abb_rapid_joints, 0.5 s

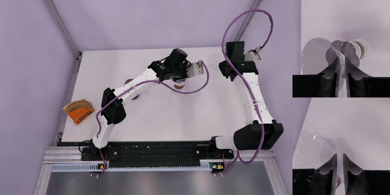R joints 0 77 82 -50 27 61, 362 -357 267, 62 -45 -64, -78 -44 -45, 9. L joints -53 124 125 -39 5 41, 366 -155 217, 37 -70 -61, -89 -8 -45, 8. Camera -171 23 939, 48 3 -87, -1 -100 -4
T_ROB_R: MoveAbsJ [-0.2,77.4,81.9,-50.0,26.6,60.8], vmax, fine, tool0;
T_ROB_R: g_MoveTo 9.2;
T_ROB_L: MoveAbsJ [-53.3,124.1,124.7,-38.7,5.4,40.9], vmax, fine, tool0;
T_ROB_L: g_MoveTo 8.4;

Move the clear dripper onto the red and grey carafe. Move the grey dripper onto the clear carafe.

T_ROB_R: MoveAbsJ [-0.5,76.4,82.7,-51.5,27.7,62.7], vmax, fine, tool0;
T_ROB_R: g_MoveTo 0.0;
T_ROB_L: MoveAbsJ [-54.1,122.6,125.3,-38.3,8.0,42.1], vmax, fine, tool0;
T_ROB_L: g_MoveTo 0.0;
